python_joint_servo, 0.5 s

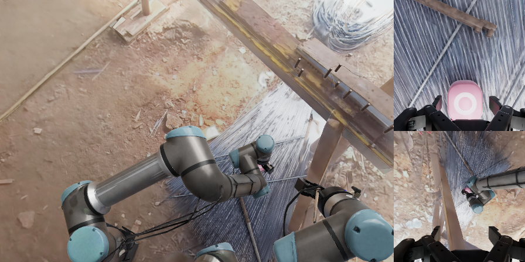R joints 44 -126 111 -94 -69 -41, 378 -309 704, 46 4 -89, 0 100 4, 88. L joints 44 -21 75 -150 -93 -18, 612 -203 40, 4 -11 -99, 46 88 -8, 87. Camera 108 -68 1488, 35 14 -92, 38 -93 0
right.servo_j([0.777, -2.191, 1.933, -1.641, -1.208, -0.720])
right.gripper.move(0.088)
left.servo_j([0.772, -0.364, 1.309, -2.618, -1.620, -0.313])
left.gripper.move(0.087)

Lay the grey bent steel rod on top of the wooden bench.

left.servo_j([0.796, -0.509, 1.410, -2.574, -1.621, -0.289])
